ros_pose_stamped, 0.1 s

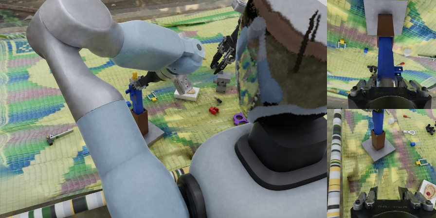R 568 -195 267, 11 49 -86, 99 -16 4, 44. L 583 85 248, 64 31 -71, -44 90 0, 36. Camera -243 272 883, 71 -24 -66, -32 -95 0
right_pose: {position: {x: 0.5677, y: -0.1945, z: 0.2674}, orientation: {x: -0.731, y: -0.630, z: -0.211, w: 0.155}}
right_gripper: {position: 0.0437}
left_pose: {position: {x: 0.5830, y: 0.0855, z: 0.2476}, orientation: {x: -0.208, y: 0.900, z: 0.084, w: 0.375}}
left_gripper: {position: 0.0359}

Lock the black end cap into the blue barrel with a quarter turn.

right_pose: {position: {x: 0.5677, y: -0.1948, z: 0.2674}, orientation: {x: -0.731, y: -0.631, z: -0.211, w: 0.154}}
right_gripper: {position: 0.0439}
left_pose: {position: {x: 0.5797, y: 0.0867, z: 0.2425}, orientation: {x: -0.202, y: 0.895, z: 0.081, w: 0.388}}
left_gripper: {position: 0.0000}
